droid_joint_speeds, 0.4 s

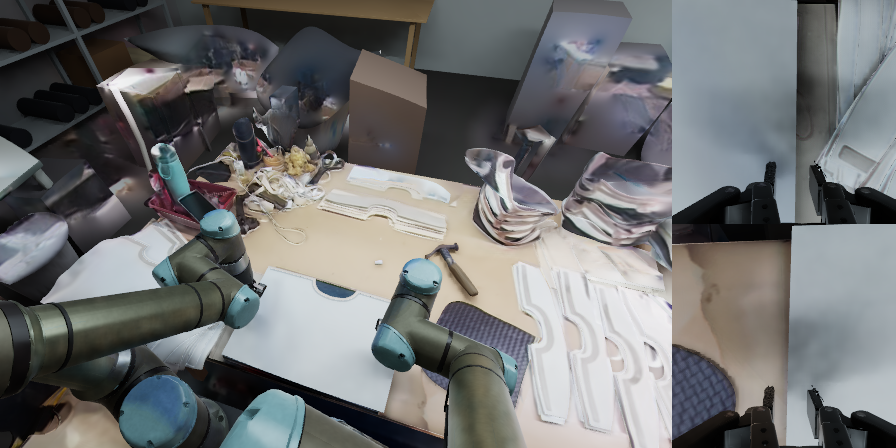R joints 80 -102 145 -133 -91 -7, 317 -164 50, 0 0 -100, 5 100 0, 30. L joints 71 -102 144 -133 -91 -19, 328 267 50, 0 0 -100, -1 100 0, 30. Camera -68 -112 866, 66 20 -72, 29 -96 0

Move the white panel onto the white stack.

[0.01, 0.00, 0.01, -0.01, 0.00, 0.01, 0.66, -0.01, 0.00, 0.02, -0.02, 0.00, -0.01, 0.66]
